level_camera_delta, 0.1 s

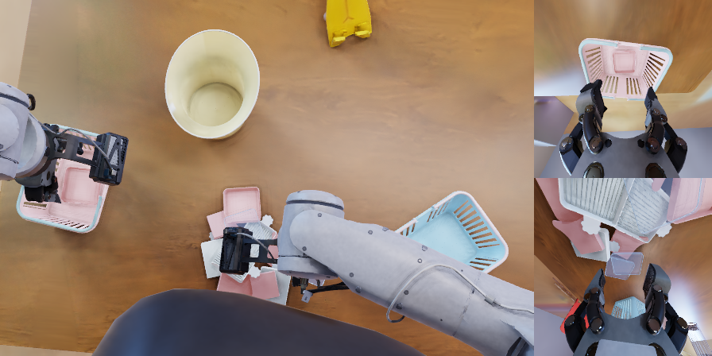R 54 1018 64, -1 100 -3, 10 3 99, 70. L -314 927 180, 0 100 0, -12 0 -99, 69. Camera 1055, 0 98 18, 100 0 0

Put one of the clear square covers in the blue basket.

R503512502501499498499 L500500500500500500499
